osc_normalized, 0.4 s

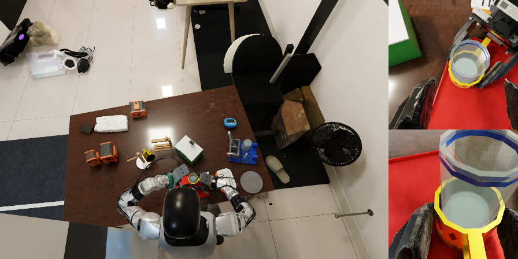R 235 -25 27, 26 92 -31, 96 -27 0, 54. L 223 14 108, 25 -68 -68, -94 -34 -1, 67. Camera -32 -31 1135, 46 0 -89, -3 -100 -1

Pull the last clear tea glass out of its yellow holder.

[0.000, 0.000, 0.000, 0.000, 0.000, 0.000, -0.09, 0.061, -0.141, -0.136, -0.071, -0.017, 0.060, -0.70]
